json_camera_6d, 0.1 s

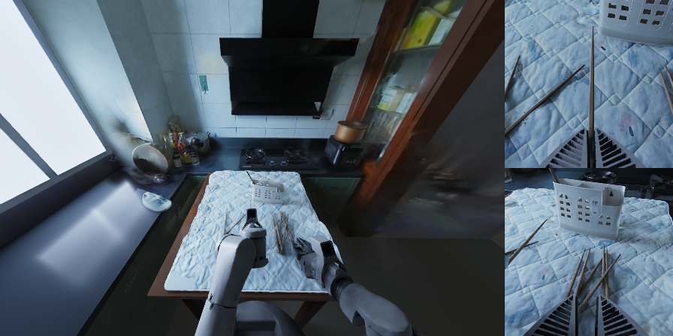R 181 305 587, -19 2 98, 97 -12 19, 20. L -7 301 692, -4 29 96, 100 -2 4, 5. Base. Camera 699, 0 -84 -55
{"right": {"position": [0.181, 0.305, 0.587], "rotation": [-0.123, -0.992, -0.001, 0.975, -0.121, 0.188], "gripper": 0.020}, "left": {"position": [-0.007, 0.301, 0.692], "rotation": [-0.037, -0.956, 0.293, 0.999, -0.025, 0.044], "gripper": 0.005}, "base": [0.000, 0.000, 0.000]}

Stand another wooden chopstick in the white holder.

{"right": {"position": [0.181, 0.305, 0.587], "rotation": [-0.122, -0.993, -0.001, 0.975, -0.120, 0.188], "gripper": 0.020}, "left": {"position": [-0.004, 0.294, 0.689], "rotation": [-0.003, -0.964, 0.265, 1.000, 0.002, 0.016], "gripper": 0.000}, "base": [0.000, 0.000, 0.000]}
